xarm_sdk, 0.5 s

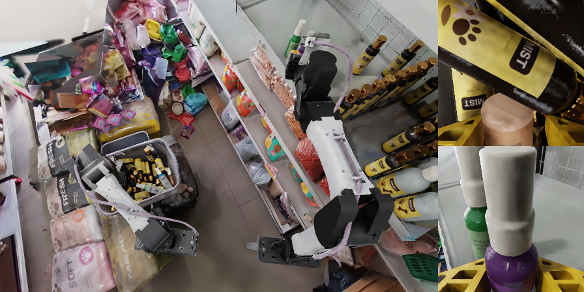R 544 -163 39, 98 -4 -20, -4 -100 1, 29. L 235 581 -583, -10 24 -97, 8 -97 -24, 43. Camera 17 46 524, 39 2 -92, 9 -100 2
right.set_servo_cartesian([543.8, -162.9, 38.9, 178.3, -78.5, -0.6])
right.set_gripper_position(266)
left.set_servo_cartesian([235.5, 580.5, -582.5, -165.8, 4.7, 6.0])
left.set_gripper_position(392)

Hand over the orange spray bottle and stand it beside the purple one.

right.set_servo_cartesian([543.6, -162.9, 39.7, 178.3, -78.5, -0.6])
right.set_gripper_position(491)
left.set_servo_cartesian([236.3, 585.1, -581.4, -165.1, 4.4, 6.1])
left.set_gripper_position(0)
